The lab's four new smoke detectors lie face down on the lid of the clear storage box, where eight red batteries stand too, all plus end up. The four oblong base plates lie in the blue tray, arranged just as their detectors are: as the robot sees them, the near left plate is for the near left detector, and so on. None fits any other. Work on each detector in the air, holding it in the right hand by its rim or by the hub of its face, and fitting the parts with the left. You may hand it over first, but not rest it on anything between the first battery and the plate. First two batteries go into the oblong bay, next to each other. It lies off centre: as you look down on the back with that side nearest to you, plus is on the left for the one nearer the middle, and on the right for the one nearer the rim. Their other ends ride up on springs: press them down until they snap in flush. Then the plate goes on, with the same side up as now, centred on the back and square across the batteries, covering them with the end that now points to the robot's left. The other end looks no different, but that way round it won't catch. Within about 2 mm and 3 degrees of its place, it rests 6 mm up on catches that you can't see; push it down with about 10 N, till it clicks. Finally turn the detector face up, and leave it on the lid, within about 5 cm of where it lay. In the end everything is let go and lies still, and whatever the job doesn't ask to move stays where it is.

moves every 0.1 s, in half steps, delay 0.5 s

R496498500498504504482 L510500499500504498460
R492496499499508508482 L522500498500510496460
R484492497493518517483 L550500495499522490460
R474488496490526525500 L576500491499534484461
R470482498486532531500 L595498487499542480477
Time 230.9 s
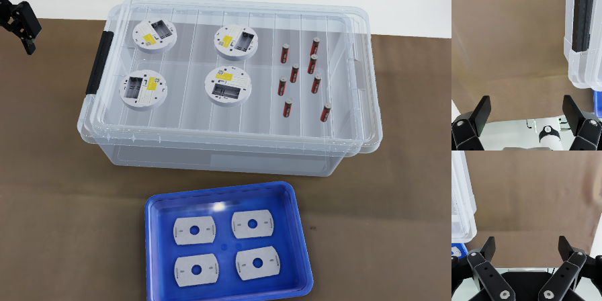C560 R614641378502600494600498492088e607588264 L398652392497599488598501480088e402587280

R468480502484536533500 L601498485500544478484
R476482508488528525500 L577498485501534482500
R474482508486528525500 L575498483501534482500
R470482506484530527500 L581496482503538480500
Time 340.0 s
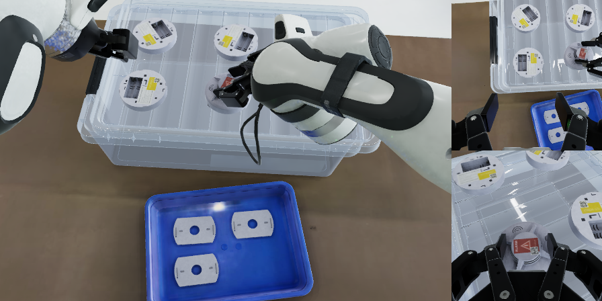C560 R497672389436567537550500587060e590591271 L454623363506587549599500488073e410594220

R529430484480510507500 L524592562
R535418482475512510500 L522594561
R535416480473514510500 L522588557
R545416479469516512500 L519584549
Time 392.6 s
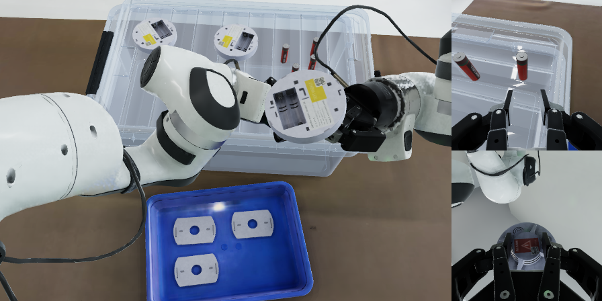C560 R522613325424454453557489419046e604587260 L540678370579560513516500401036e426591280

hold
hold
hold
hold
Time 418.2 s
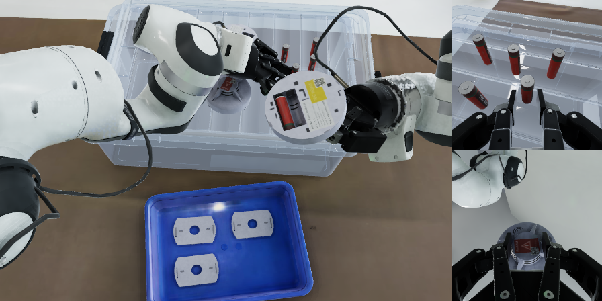C560 R522613325424455453557489419045e604587260 L535680398580558514518499402028e427599297

L494498494500500502487
L494498494500500502487
L494498494
L494498494
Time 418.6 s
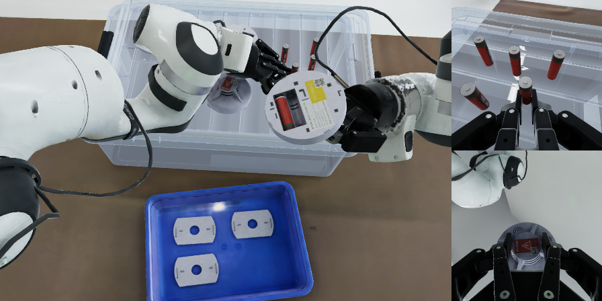C560 R522613325424455453557489419045e604587260 L535680398581558514518500402013e427599297

L494500494
L494502494
L496496494
L498488496
L498464496494500500490
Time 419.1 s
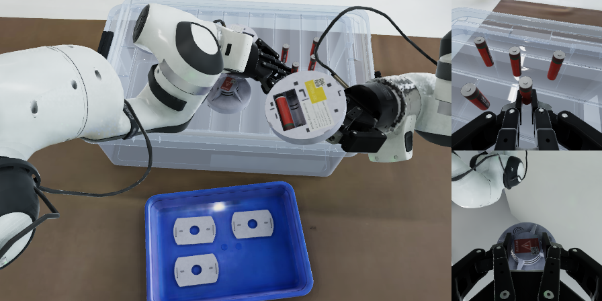C560 R522613325424455453557489419045e604587260 L535679398581557514518500402013e427599297

L498442496488498501490
L491424483474496502490
L484410471462494503490
L475418454458492503490
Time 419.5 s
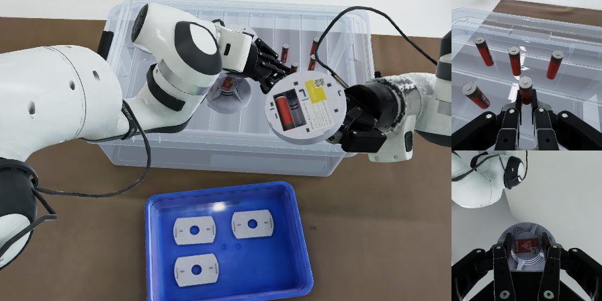C560 R522613325424455453557489419045e604587260 L535678398580558515518501402013e426598296

L466432440458492503490
L461450432462492505490
L453462423462492507490
L448466419463492509490
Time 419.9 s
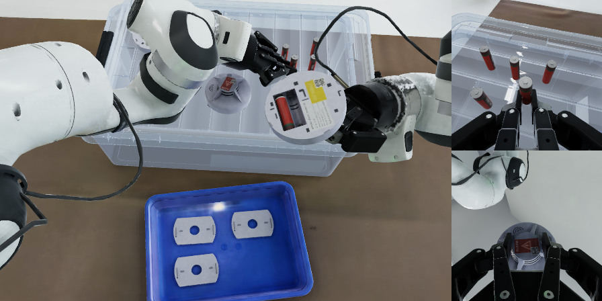C560 R522613325424455453557489419045e604587260 L533669396579560511519492402013e424596293

L444466418463492509490
L458474437472494506490
L456474437472494508490
L455474433470492508490
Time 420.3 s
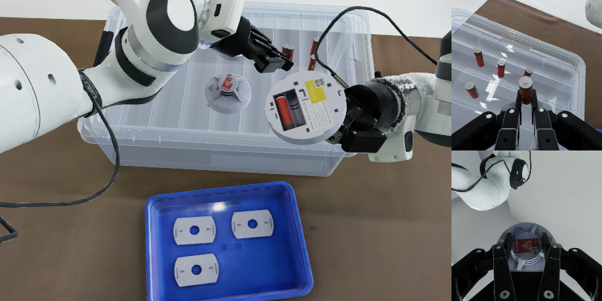C560 R522613325424455453557489419045e604587260 L529660389578562504523477405013e420592287

L451470425467492510490
L462474442474494508490
L458470441475492510490
L455470435473492510490
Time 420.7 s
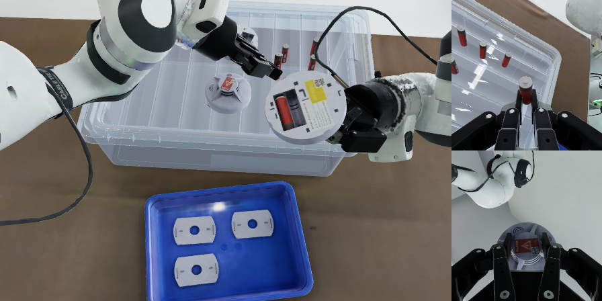C560 R522613325424455453557489419045e604587260 L522654379577564496527463411013e415588279

L451466427467490512490
L460472443475492510490
L458470441475492510490
L456470437473492512490
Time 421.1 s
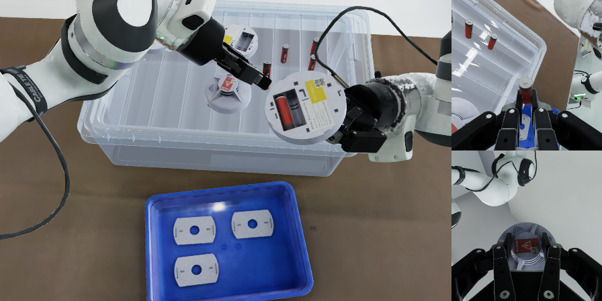C560 R522613325424455453557489419045e604587260 L516650369574566490531453417013e412586272

L451466427469490514490
L462472444477492512490
L460470443477492512490
L458468437475490514490
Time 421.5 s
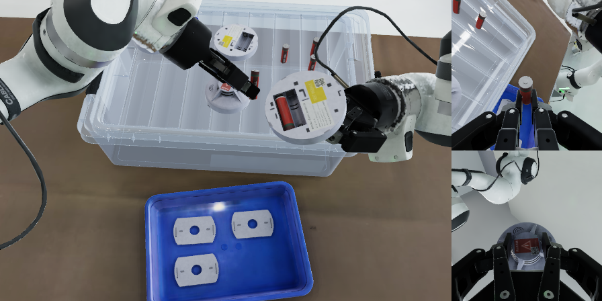C560 R522613325424455453557489419045e604587260 L510644360572567483536443426013e408585265

L451464429471490516490
L460472447477492512490
L458470445477492514490
L456470439475490514490
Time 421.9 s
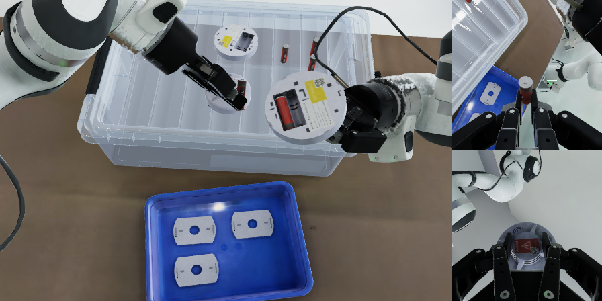C560 R522613325424455453557489419045e604587260 L505640351569569478541437434013e405584260

L451464431473488518490
L460470447479490513490
L458468445479490515490
L456468439477490516490
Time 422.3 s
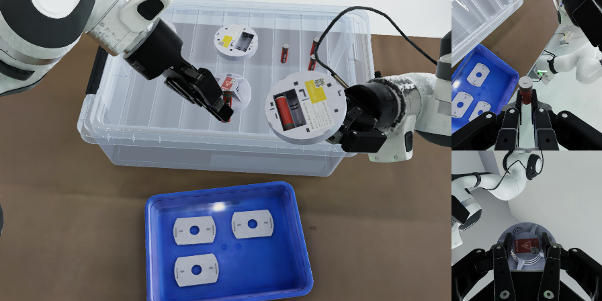C560 R522613325424455453557489419045e604587260 L499635342566569472547432444013e402584254

L451464431473490518490
L462472448481492515490
L468456448475488520490
L472440442470486524490
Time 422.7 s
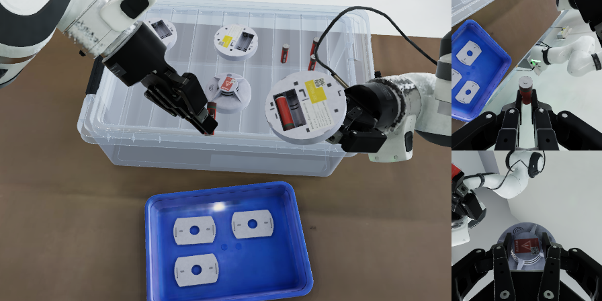C560 R522613325424455453557489419045e604587260 L493630334563570466554429454013e400585248

L499412458464484531490
L525386480462484535490
L552372504462486537490
L576368523460488537490
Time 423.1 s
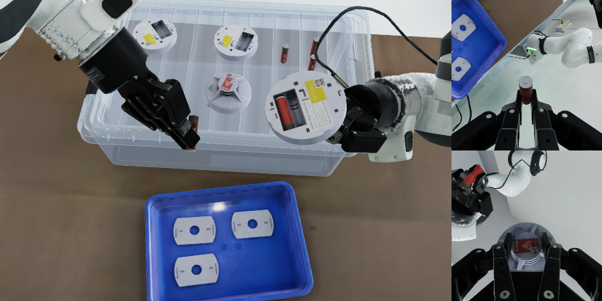C560 R522613325424455453557489419045e604587260 L487625325560570460560428465013e398585244

L597392537459490539490
L609412545456490537490
L615450544456492537490
L611478540460494533490
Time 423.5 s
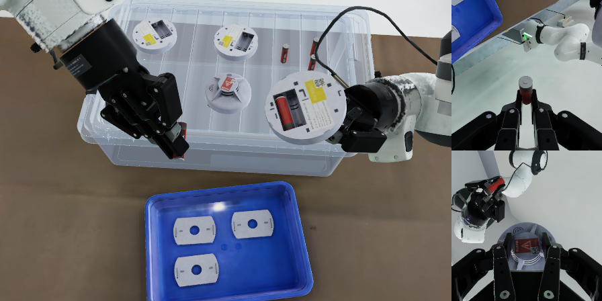C560 R522613325424455453557489419045e604587260 L486613316554570454572432482013e398586244

L590492532468496526490
L576496527473498522490
L562492520477498520490
L551490517481496517490
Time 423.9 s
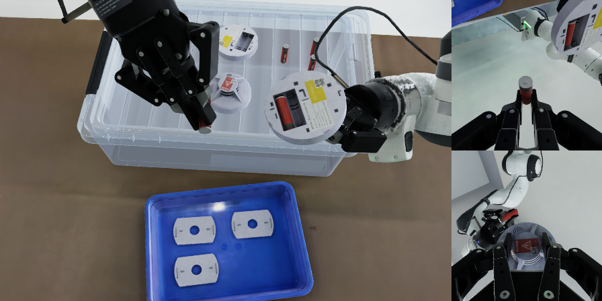C560 R522613325424455453557489419045e604587260 L496599317546571446584446501013e405585259

L545490513485498515490
L539494513487498511490
L533494512489500509490
L529496512489500509490
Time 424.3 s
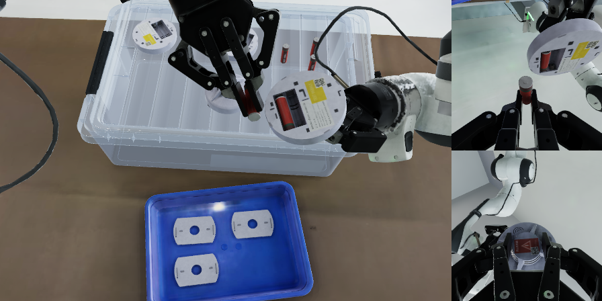C560 R522613325424455453557489419045e604587260 L509599321538568438591459511013e414587275

L529496512489500509490
L529498512489500509490
L529498510489500509490
L525498510490500507490
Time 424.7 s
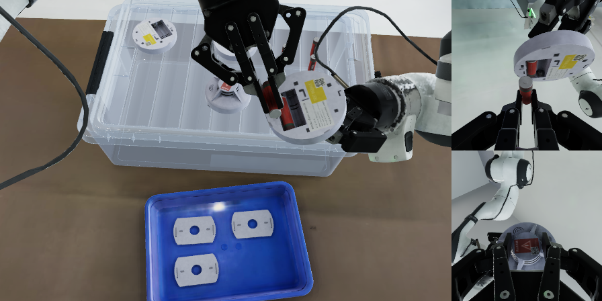C560 R522613325424455453557489419045e604587260 L514599322535567435593466515013e418590282

L519496509492502505490
L513496509494502502490
L511494507
L511494507
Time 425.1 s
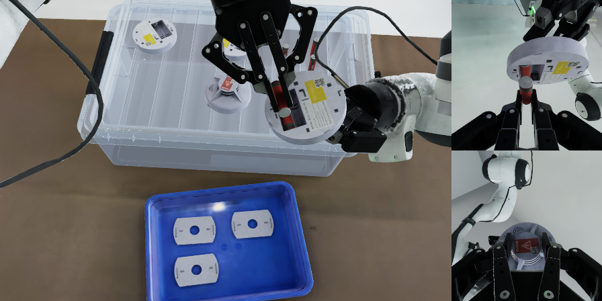C560 R522613325424455453557489419045e604587260 L517600322533566433594471518013e421592286

L509494507
L511496507
L509494507
L506492504
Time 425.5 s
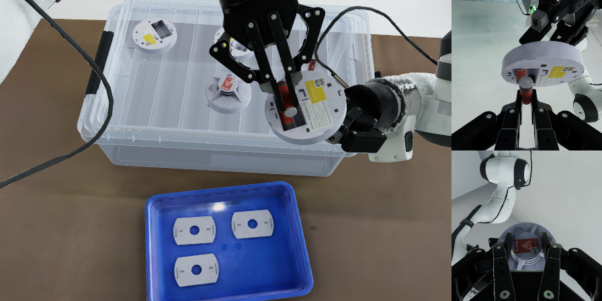C560 R522613325424455453557489419045e604587260 L519600323532566432594472518013e422593288

L504490500
L500490496
L498494496
L498498496
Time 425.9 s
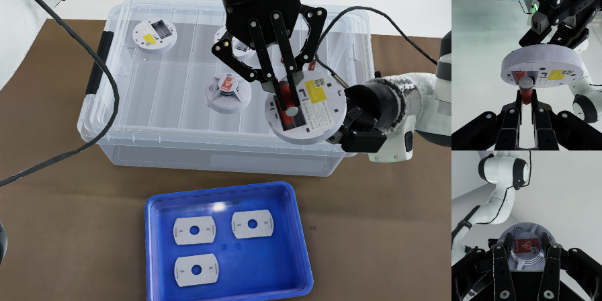C560 R522613325424455453557489419045e604587260 L519601323531565431595474518013e423594290

L498500496
L498500496
L498502496
L498502496
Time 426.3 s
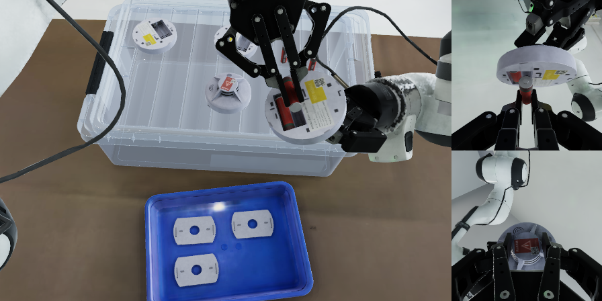C560 R522613325424455453557489419045e604587260 L520600324531565430595473518013e424595292

L498502496
hold
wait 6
L500500506
L502500506
